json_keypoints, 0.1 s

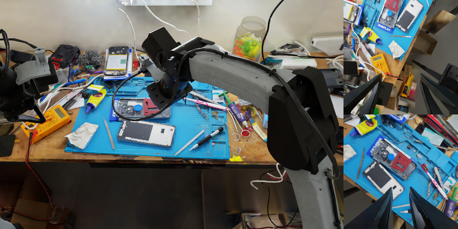R 398 20 114, 35 23 -91, 60 -80 3, 36. L 312 309 193, 13 -32 -94, -91 -40 1, 77. Camera -123 -5 703, 62 0 -78, 0 -100 -1
{"right": {"points": [355.8, -7.8, 222.8, 381.4, 41.9, 113.0, 414.6, -2.6, 114.6]}, "left": {"points": [297.1, 347.2, 306.2, 267.7, 289.5, 194.0, 356.8, 328.8, 192.7]}}

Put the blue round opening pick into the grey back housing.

{"right": {"points": [344.9, -32.1, 243.2, 365.9, 22.0, 134.6, 402.1, -19.8, 134.9]}, "left": {"points": [297.2, 347.1, 306.4, 267.5, 289.3, 194.2, 357.4, 328.9, 193.0]}}
